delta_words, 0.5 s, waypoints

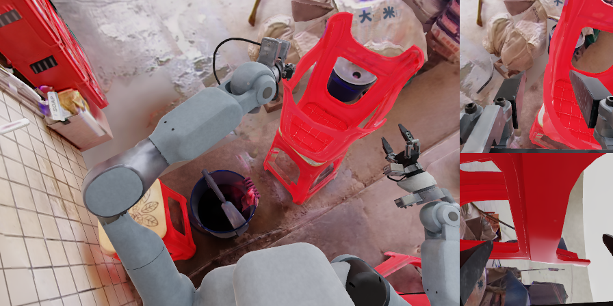R 528 810 394, -29 -1 96, -1 -100 -2, 101. L 169 677 558, 40 60 69, 90 -12 -42, 41. Camera 1637, 0 93 36, 100 0 0

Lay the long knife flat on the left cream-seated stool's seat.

R right 17 down 5 near 44 tipnear 1 cw 4 open 1 L left 106 up 9 near 83 tipnear 6 ccw 9 open 14
